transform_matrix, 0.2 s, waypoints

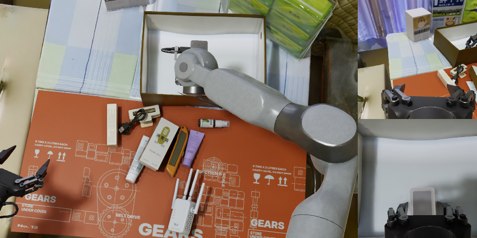R 586 -31 27, 25 2 -97, 8 -100 0, 64. L 293 332 222, 77 -22 -60, -27 -96 0, 89. Camera 120 -37 1329, 26 3 -97, 11 -99 0
right matrix: 0.965 0.080 0.250 0.586 0.077 -0.997 0.022 -0.031 0.251 -0.002 -0.968 0.027; gripper: 0.064
left matrix: 0.574 -0.273 0.772 0.293 -0.162 -0.962 -0.220 0.332 0.802 0.002 -0.597 0.222; gripper: 0.089

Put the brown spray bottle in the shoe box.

right matrix: 0.906 0.337 0.256 0.578 0.328 -0.942 0.078 -0.043 0.267 0.013 -0.964 0.108; gripper: 0.065
